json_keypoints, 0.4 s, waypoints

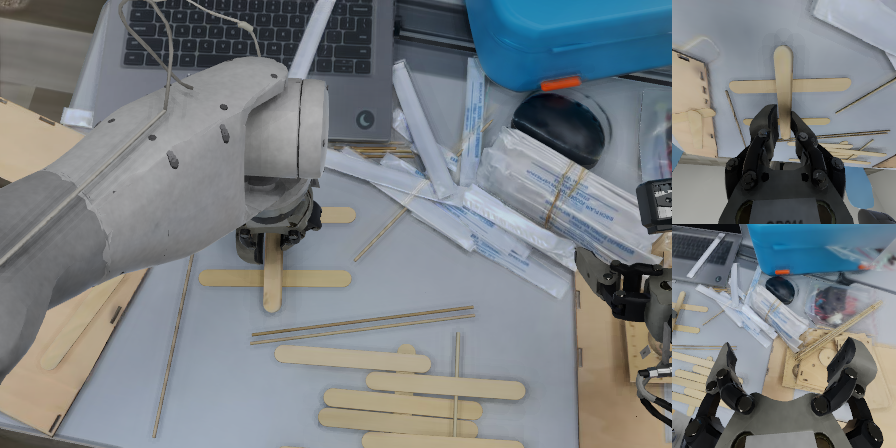R 454 -235 144, 81 13 -58, 16 -99 0, 126. L 496 96 24, 1 1 -100, 1 -100 -1, 15. Camera 116 29 1023, 37 1 -93, 2 -100 0
{"right": {"points": [357.0, -251.1, 213.2, 442.1, -163.3, 144.0, 465.3, -307.6, 143.7]}, "left": {"points": [495.1, 94.4, 143.7, 496.2, 78.4, 23.5, 496.0, 113.4, 23.9]}}

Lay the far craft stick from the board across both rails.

{"left": {"points": [494.1, 94.4, 134.5, 494.6, 69.2, 14.5, 493.7, 119.2, 14.4]}}
